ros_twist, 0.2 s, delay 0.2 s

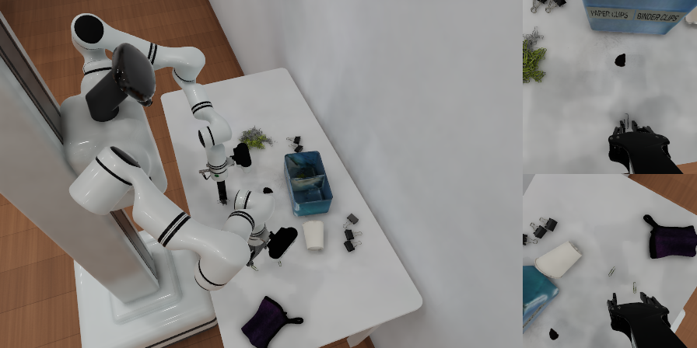R 267 -266 51, 5 3 -100, -83 -55 -6, 62. L 230 -17 23, 0 0 -100, -14 -99 0, 22. Camera 129 -678 1088, 20 54 -82, 94 -34 0

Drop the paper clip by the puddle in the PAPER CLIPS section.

right_twist: {linear: {x: 0.003, y: -0.008, z: -0.052}, angular: {x: 0.00, y: 0.00, z: 0.00}}
right_gripper: {position: 0.062}
left_twist: {linear: {x: 0.002, y: -0.004, z: -0.007}, angular: {x: 0.00, y: 0.00, z: -0.03}}
left_gripper: {position: 0.015}
